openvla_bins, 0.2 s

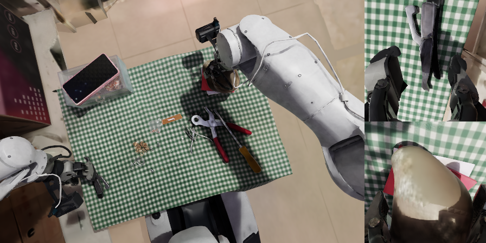R 127 -178 641, -3 -5 100, 91 -42 1, 103. L -324 184 621, 28 42 86, -89 46 7, 55. Camera 683, -1 -3 -100

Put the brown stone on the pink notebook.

128 128 128 128 128 129 255 128 128 128 128 128 128 116
